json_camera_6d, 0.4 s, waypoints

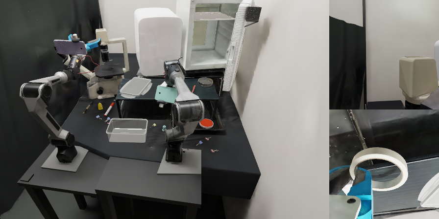R 37 -67 1145, -4 41 91, -98 -20 4, 9. L -463 -432 1224, 8 -85 52, 100 7 -5, 135. Camera 786, 1 -81 -58
{"right": {"position": [0.037, -0.067, 1.145], "rotation": [-0.196, 0.892, -0.406, -0.980, -0.196, 0.043], "gripper": 0.009}, "left": {"position": [-0.463, -0.432, 1.224], "rotation": [-0.005, -0.522, -0.853, 0.997, 0.067, -0.046], "gripper": 0.135}}

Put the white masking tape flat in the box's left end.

{"right": {"position": [-0.113, -0.022, 1.087], "rotation": [0.204, 0.906, -0.370, -0.916, 0.043, -0.399], "gripper": 0.000}, "left": {"position": [-0.463, -0.432, 1.224], "rotation": [-0.005, -0.522, -0.853, 0.997, 0.067, -0.046], "gripper": 0.135}}
